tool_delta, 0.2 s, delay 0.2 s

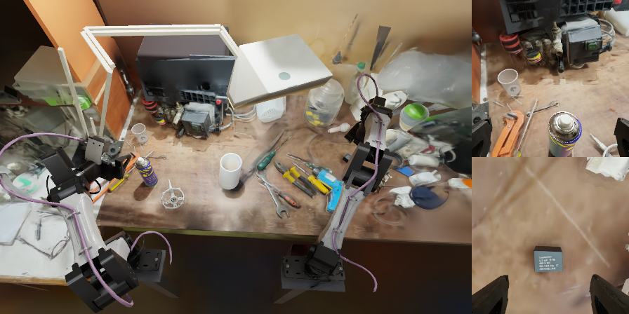R 512 881 639, 19 97 16, 70 -1 -72, 58. L -384 710 478, 33 40 86, 93 2 -36, 89. Camera 986, 1 84 55, 100 -1 0

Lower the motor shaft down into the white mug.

R495561464498490481532 L500500500500500500501
